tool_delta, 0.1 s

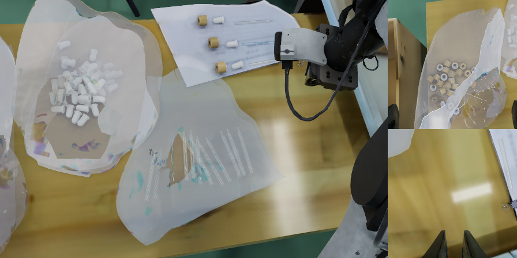R 314 594 429, -7 98 17, 6 -17 98, 15. L -319 394 242, -4 87 49, 100 0 8, 98. Camera 707, 16 88 46, 98 -18 0

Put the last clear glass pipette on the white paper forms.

R482454477488501536500 L500500500500500500501
